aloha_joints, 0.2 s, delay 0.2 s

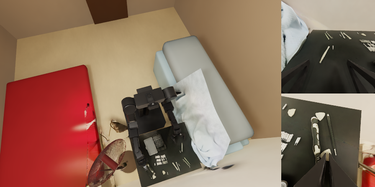R joints -23 1 -6 -78 -4 17 66, 547 -206 16, 58 14 -81, 18 -98 -3, 7. L joints -5 -5 0 104 5 0 -31, 440 224 53, 93 -1 -37, -1 -100 -1, 99. Camera 384 -202 1591, -37 11 -92, 30 96 0
[-0.088, -0.093, 0.006, 1.823, 0.084, 0.008, -0.544, 0.99, -0.403, 0.021, -0.109, -1.362, -0.074, 0.297, 1.153, 0.07]

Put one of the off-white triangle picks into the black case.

[-0.088, -0.093, 0.006, 1.823, 0.084, 0.008, -0.544, 0.99, -0.399, 0.023, -0.105, -1.338, -0.068, 0.295, 1.132, 0.09]
